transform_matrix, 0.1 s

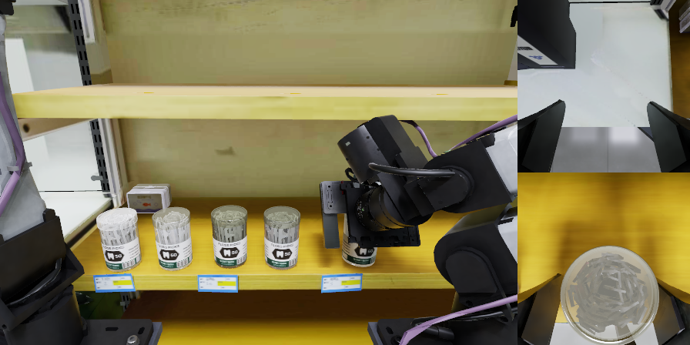R 202 -160 35, 85 1 -53, 1 -100 1, 87. L 189 505 230, 83 0 -56, 0 -100 0, 87. Camera -247 5 298, 95 0 -30, 0 -100 -1
right matrix: 0.532 0.012 0.846 0.202 0.013 -1.000 0.007 -0.160 0.846 0.007 -0.533 0.035; gripper: 0.087
left matrix: 0.565 -0.002 0.825 0.189 0.002 -1.000 -0.004 0.505 0.825 0.004 -0.565 0.230; gripper: 0.087

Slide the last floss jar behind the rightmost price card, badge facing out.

right matrix: 0.532 0.011 0.847 0.202 0.013 -1.000 0.005 -0.160 0.847 0.008 -0.532 0.035; gripper: 0.083
